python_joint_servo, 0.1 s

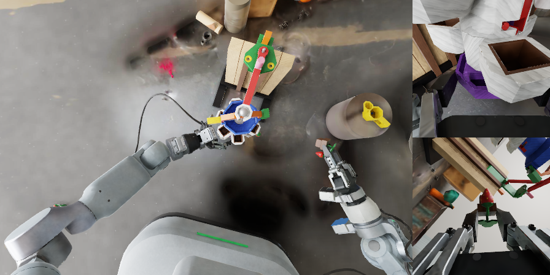R joints -81 28 -9 92 -86 -27 40, 375 -220 288, 78 62 -6, -41 58 70, 28. L joints 62 -56 15 -71 -20 -21 20, 396 39 107, 54 -76 -35, -82 -58 -1, 84. Camera 289 69 967, 5 7 -100, 23 -97 -5
right.servo_j([-1.416, 0.489, -0.159, 1.609, -1.500, -0.468, 0.691])
right.gripper.move(0.028)
left.servo_j([1.081, -0.982, 0.257, -1.240, -0.355, -0.365, 0.358])
left.gripper.move(0.084)

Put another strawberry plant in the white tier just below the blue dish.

right.servo_j([-1.351, 0.485, -0.180, 1.601, -1.646, -0.463, 0.672])
right.gripper.move(0.000)
left.gripper.move(0.043)
